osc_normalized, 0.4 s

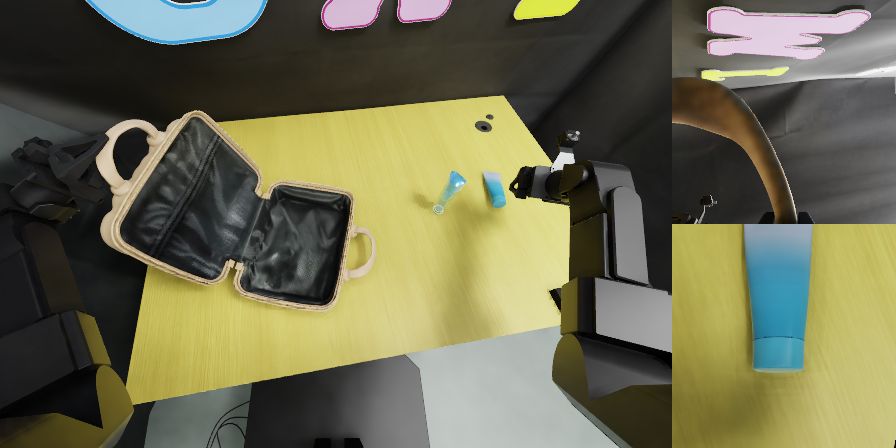R 596 -435 137, 52 -7 -85, -16 -99 -1, 75. L 541 386 319, 67 -70 27, -20 17 96, 8. Base. Camera 218 26 638, 49 -2 -87, 0 -100 2

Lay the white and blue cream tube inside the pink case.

[-0.001, -0.010, 0.006, -0.004, -0.001, 0.000, -0.52, 0.000, 0.001, -0.006, 0.001, 0.002, 0.002, 0.92, 0.027, 0.015, 0.010]
